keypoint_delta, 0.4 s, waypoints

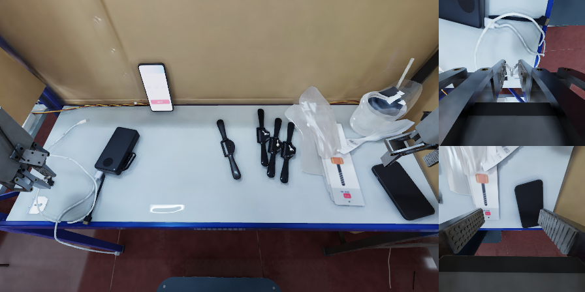R 400 425 209, 1 100 -3, 100 -1 -1, 81. L -404 448 184, -14 99 0, -1 -1 -100, 20. Camera 545, -1 86 51, 100 2 0

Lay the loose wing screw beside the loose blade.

R500500500 L493565502500500505500499496
